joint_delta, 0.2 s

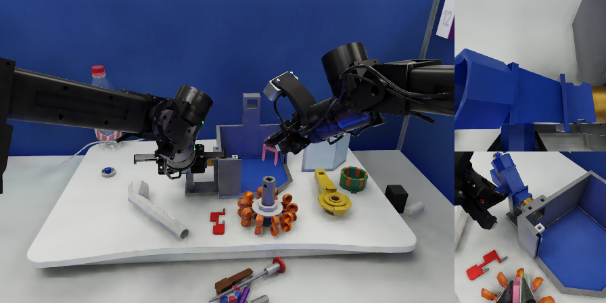R joints 22 79 68 -26 -23 -18, 358 -91 173, 52 63 -57, 77 -64 -1, 4. L joints -34 105 80 -24 -26 -25, 433 77 80, 71 -1 -70, -1 -100 0, 22. Camera -209 29 465, 88 -6 -48, -7 -100 0

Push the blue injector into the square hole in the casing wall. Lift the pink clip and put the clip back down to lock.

R500500500500500500496 L493506511492496492478
